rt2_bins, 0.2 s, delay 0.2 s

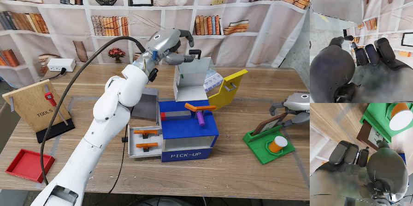R 556 -424 134, 10 13 -99, -94 -31 -14, 32, tips -56 -136 238, -53 -176 237, -21 -135 138, -1 -137 134, 13 -143 127. L 651 -54 388, 34 -72 -60, 91 8 42, 29, tips -64 146 218, -64 185 218, -33 154 123, -15 157 118, 1 164 112. Camera 107 65 789, 63 0 -78, 0 -100 0

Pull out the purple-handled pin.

0 129 139 139 122 125 137 163 128 128 128 128 128 128 128 128 128 128 128 128 128 128 128 113 129 126 136 136 128 171 128 128 128 128 128 128 128 128 128 128 128 128 128 128 128
